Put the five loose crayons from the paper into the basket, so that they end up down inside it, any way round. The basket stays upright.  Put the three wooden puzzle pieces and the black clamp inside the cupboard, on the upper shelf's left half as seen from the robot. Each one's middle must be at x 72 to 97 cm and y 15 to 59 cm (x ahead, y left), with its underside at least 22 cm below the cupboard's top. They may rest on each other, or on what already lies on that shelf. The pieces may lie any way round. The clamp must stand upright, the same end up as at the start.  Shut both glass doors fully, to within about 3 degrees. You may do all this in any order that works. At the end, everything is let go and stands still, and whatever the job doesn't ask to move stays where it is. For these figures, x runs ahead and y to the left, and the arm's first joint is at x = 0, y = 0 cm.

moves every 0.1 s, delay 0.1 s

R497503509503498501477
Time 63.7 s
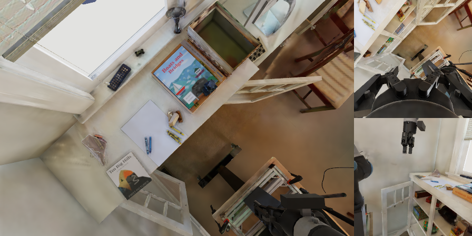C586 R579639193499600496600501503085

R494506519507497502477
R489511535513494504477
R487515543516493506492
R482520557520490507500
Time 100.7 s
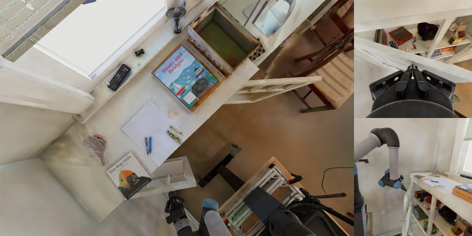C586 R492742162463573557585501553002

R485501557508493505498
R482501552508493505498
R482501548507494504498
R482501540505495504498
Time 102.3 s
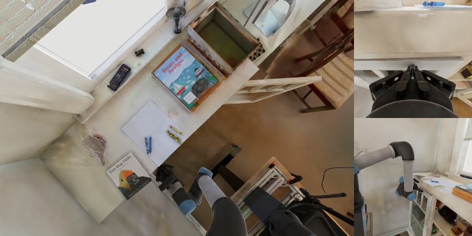C586 R473742202442554561573500569002

hold
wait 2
R505496496
R509492492
R519482481
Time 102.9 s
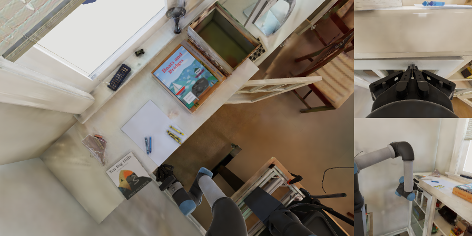C586 R474742202442554561573500569002

R524475474
R530459468496502499539
R530449469493505498539
R522434479487509495539
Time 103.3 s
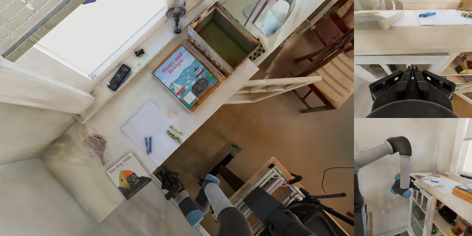C586 R483733193444557560573501568008

R514429489483512493527
R505423500478515491516
R503425503477516491500
R495437515477516491500
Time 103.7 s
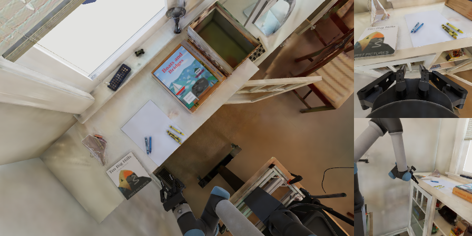C586 R488709189460575553583506555041

R489449525477516491500
R477470542477516491500
R470481552476516490500
R463493560477515491500
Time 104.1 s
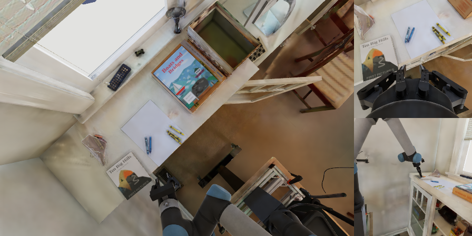C586 R483693199479592534593508535041

R463496560477515490500
R467499555480514492500
R471500548482513492500
R480501534488509495500
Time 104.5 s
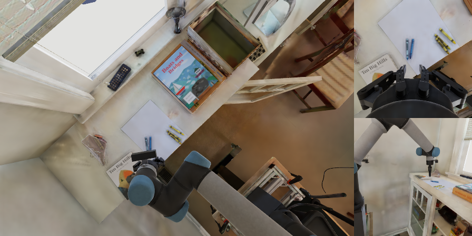C586 R470692220495599510599503516041

R485500524491506496500
R494500511496503498500
R497500505
hold
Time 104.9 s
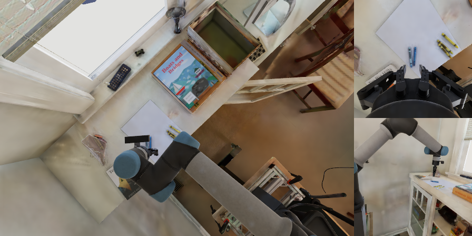C586 R465692228500600500600500508041

hold
hold
R500508504
R499516508
R498527512500499501500
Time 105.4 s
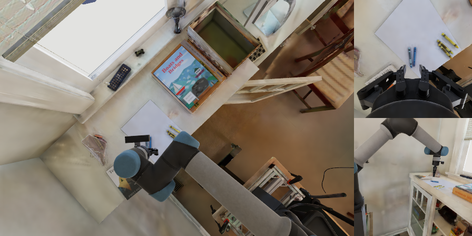C586 R465694228500600500600500508041

R498531513
R499530510
R500525505
R500516501
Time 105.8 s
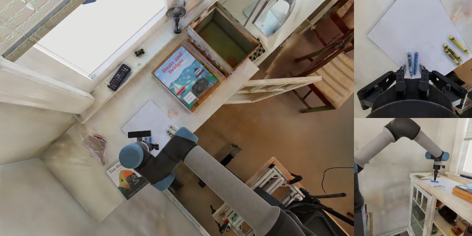C586 R464704232499600500600501509041

R501510500
R501505500
R502503500
R502502500
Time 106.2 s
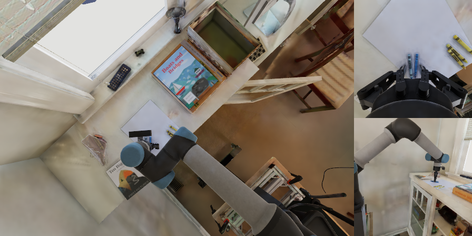C586 R464707232499600500600501509041

hold
hold
R500500500500500500460
R500500500500500500460
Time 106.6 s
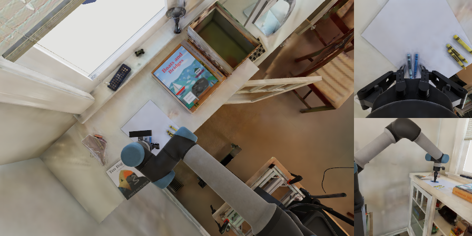C586 R464707232500600500600500509041

R500500500500500500460
R500500500500500499474
R500500500500500500486
R500500500500500500486
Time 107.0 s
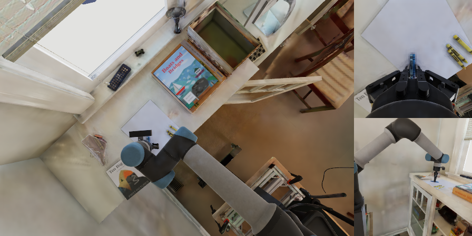C586 R464707232500600500600500509014

R500500500500500500486
hold
hold
hold
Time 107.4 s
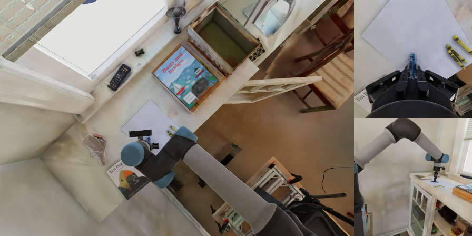C586 R464707233500600500600500509014

hold
R499492499
R500484499
R504470505
R509461512501498501490
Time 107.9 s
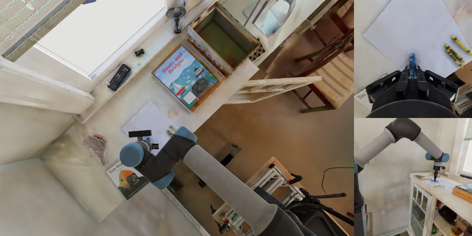C586 R465705232500600499600500509014

R523462528501496501490
R534468540502494501490
R545474552502494501490
R548475555502493501490
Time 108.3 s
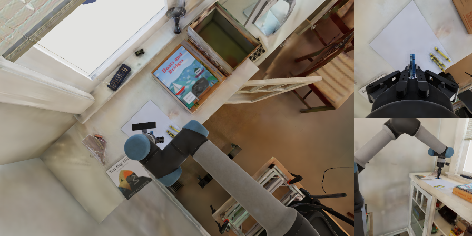C586 R473694243500600500599500514014

R551476558502493501490
R551476557502493501490
R552476557503493501490
R552476557502493501490
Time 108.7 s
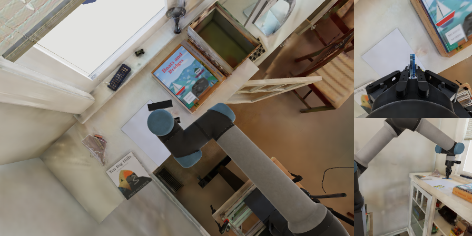C586 R491686263499600503597501522014

R552476557502493501490
R551475557502493501490
R551475557503493501490
R551474558503493501490
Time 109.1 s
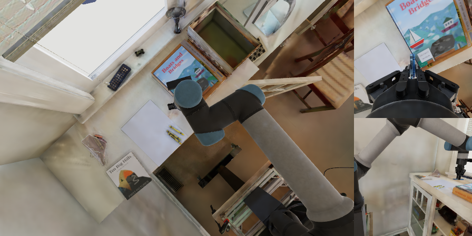C586 R509679284497600504595501531014

R551475558503493501490
R551478558502493501490
R552482558502492500490
R552484558502492500490
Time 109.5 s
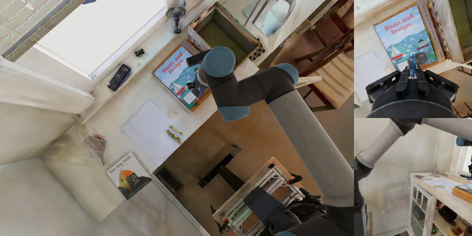C586 R527671305496600507592501539014

R552487558502493500490
R552489559502493501490
R553492559502493501490
R553494559502492501490
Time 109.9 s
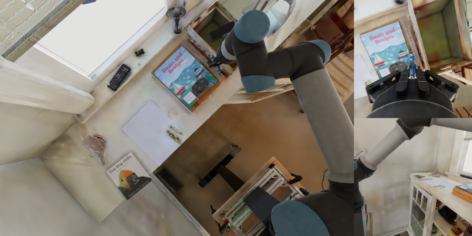C586 R545667326495599510588500548014

R550499556501493501490
R546503553501494501490
R533520541501496500490
R523533531501497500490
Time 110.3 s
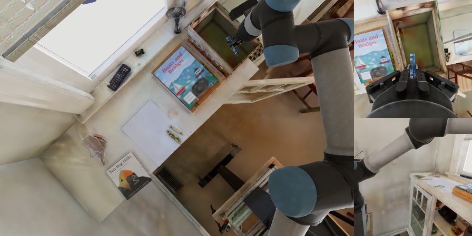C586 R562667346493599511584500555014

R509550517
R503554511
R497557506
R496555505
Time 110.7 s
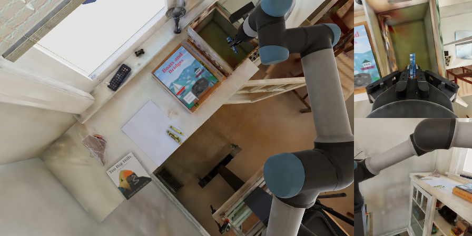C586 R566683352492599511583500556014

R496545504
R497536502
R498526502
R498524501
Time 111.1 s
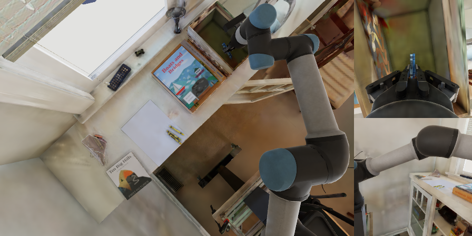C586 R565698354492599511583500556014

R498515500
R499507500
R499502499
hold
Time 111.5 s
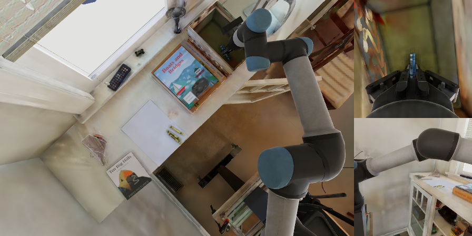C586 R564703354492599511583500556014

hold
hold
hold
R500500500500500500514
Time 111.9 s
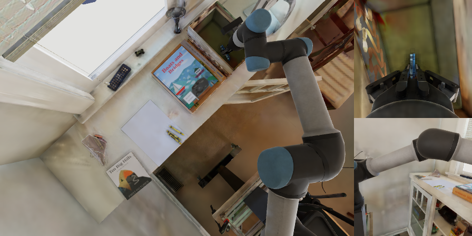C586 R564703354492599511583500556014

R500500500500500500513
R500500500500500500513
R500500500500500500507
hold
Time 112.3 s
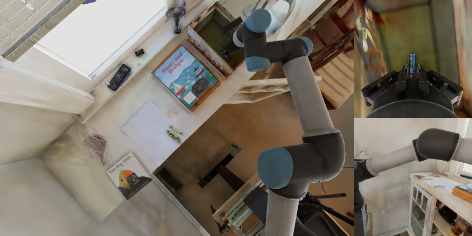C586 R564703354492599511583500556027

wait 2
R501492499
R501484499
R503466497
R505452496
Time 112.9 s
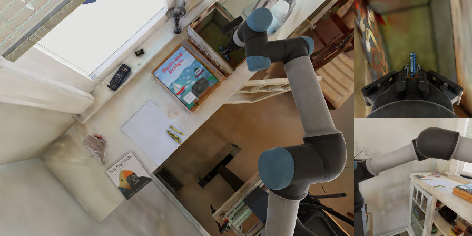C586 R564700354492599511583500556027

R506436494
R507429494
R500437487501499500500
R494450479501498500500
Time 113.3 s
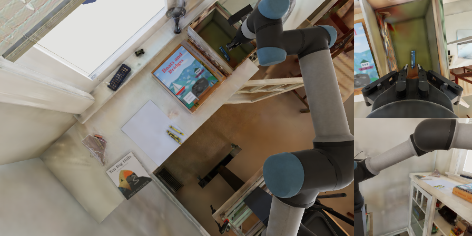C586 R566681351493599510582500557027

R479471463500496499500
R470482453500495499500
R461493443499494498500
R459494440499494499500
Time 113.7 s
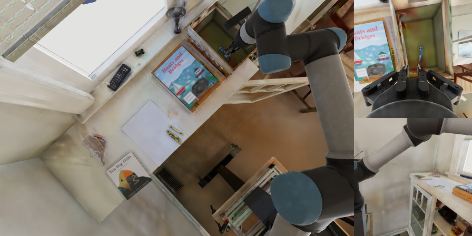C586 R558672337493599509580500560027

R457497438499493498500
R457499437499493499500
R459503437499493498536
R460505436499494499536
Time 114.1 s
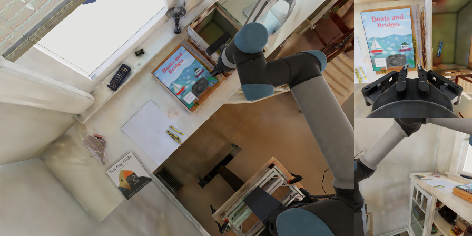C586 R543673315495600507574500567027

R462509436499494498536
R463512437499494499524
R464515437499494498512
R464516437499494499500
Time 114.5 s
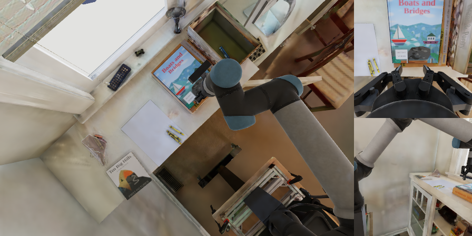C586 R529678292497600504569499572063

R464517436499494499500
R465517437499493499500
R465517437499493499500
R465517437499494498500
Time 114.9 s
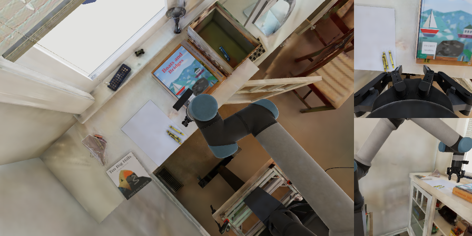C586 R517685268498600502563500578063

R469515444499495499500
R472513451499495499500
R480508466499496500500
R485505474
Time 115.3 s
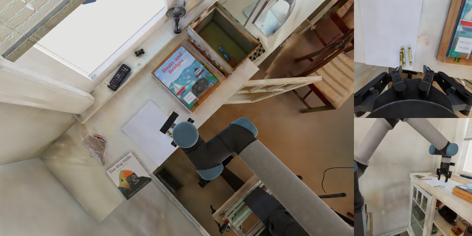C586 R506692249500600500557500582063

R493501488
R497500495
R500497500
R500497500
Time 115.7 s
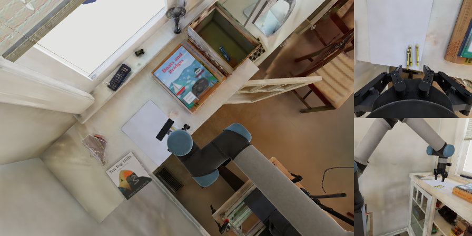C586 R503693244500600500556500583063

R500498500
R500498500
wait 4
R497507503
R493515506
R489527508
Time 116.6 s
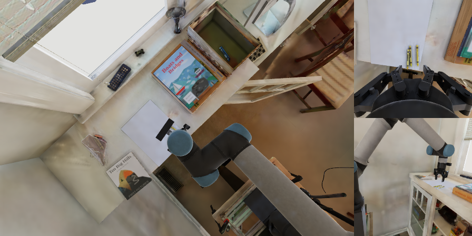C586 R503694244500600500556500583063

R488533509
R491532506500499499500
R495527504
R498518501
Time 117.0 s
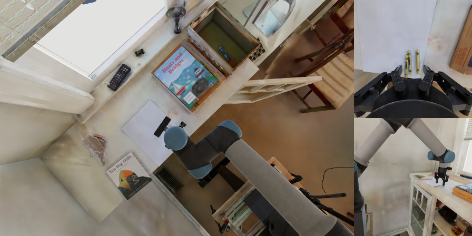C586 R500704247500600500556500583063

R499512501
R500507500
R500506499
R500505499
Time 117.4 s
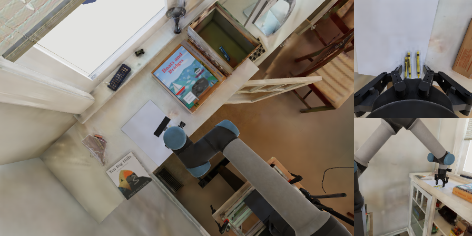C586 R499706247500600500556500583063

R500505499
R500503500
hold
hold
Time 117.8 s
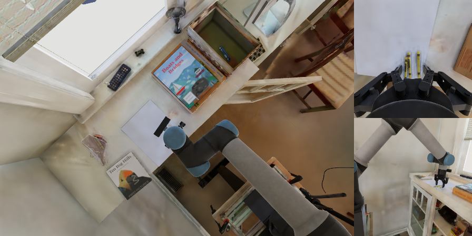C586 R499708247500600500556500583063

R500499500500500500460
R500499500500500500460
R499499500500500500460
R499499500500500500460
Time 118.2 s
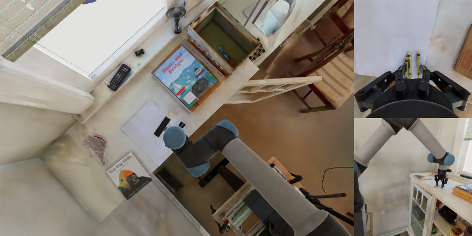C586 R499708247501600500556500583041

R500499500500500500466
R500499500500500500477
R500499500500500500478
R500499500500500500478
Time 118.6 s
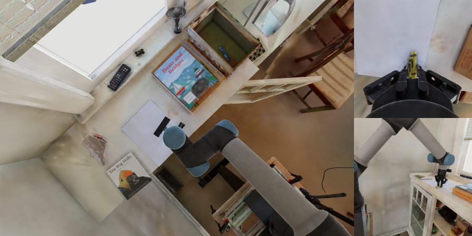C586 R499707247501600500556500583021

R500492500500500500478
R500484500
R504469506500501501490
R507460512
R518459529501503501490
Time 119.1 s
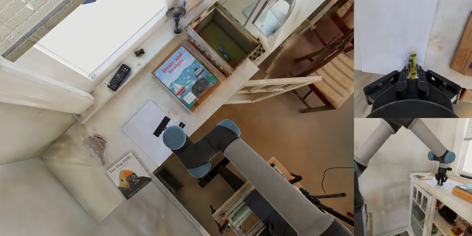C586 R500702248501600499556500583021

R526465542502504501490
R535469555503506502490
R538469558503506502490
R540468561502507502490
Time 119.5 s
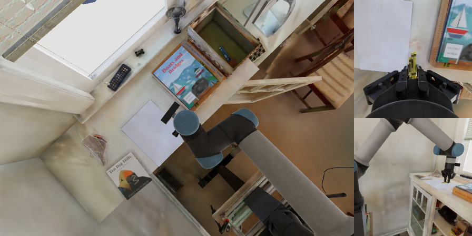C586 R509690262499600501560499580021

R540468561502507502490
R540469561502507503490
R540472560502506502490
R541474561502506502490
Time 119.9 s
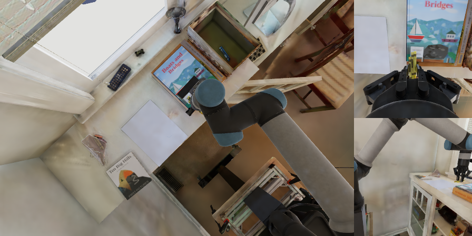C586 R524679284497600504567499574021

R541476561502506502490
R542479562502507502490
R541481562501506502490
R542485563501506502490
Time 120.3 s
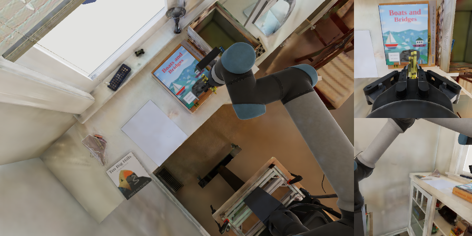C586 R538670306495600506573499569021

R542488564501506502490
R543492564502507502490
R543494564502507502490
R541500560502506502490
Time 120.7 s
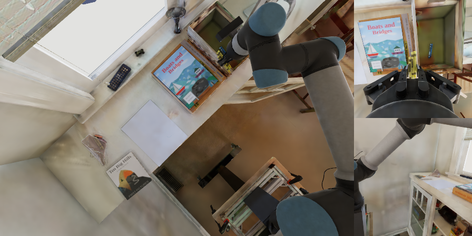C586 R553666329493599509578500563021

R538504558501506501490
R528520546501504501490
R519532536501503501490
R508548520
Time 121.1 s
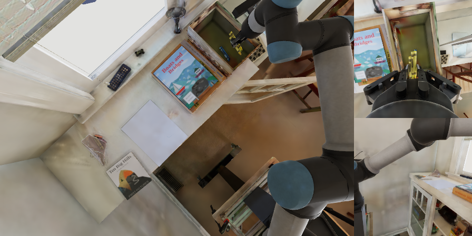C586 R565669348493599511582500557021

R501553513
R497556506
R496554505
R497544503
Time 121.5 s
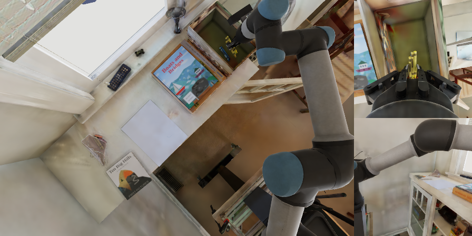C586 R566687353492599512582500557021

R497536503
R498527502
R498524501
R498515500
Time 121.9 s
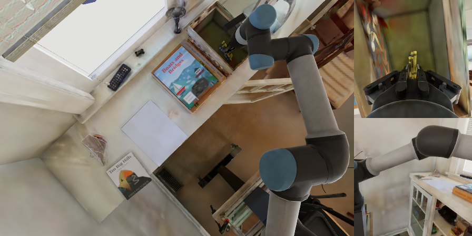C586 R565698354492599512582500557021

R498508500
R499504499
R499503500
R499503499
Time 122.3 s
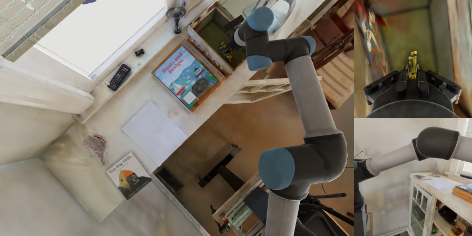C586 R565701354492599512582500557021

hold
hold
hold
hold
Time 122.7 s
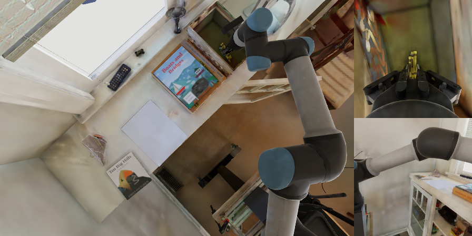C586 R564701354492599511582500557021

R500499501500500500514
R500499501500500500513
R500499500500500500513
R500501499500500500508
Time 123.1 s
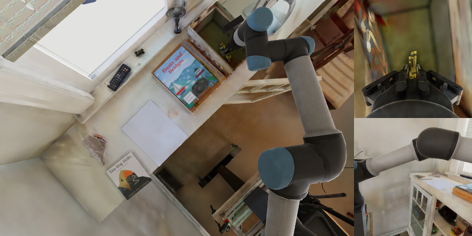C586 R564701354492599511582500557030

hold
hold
R500498501
hold
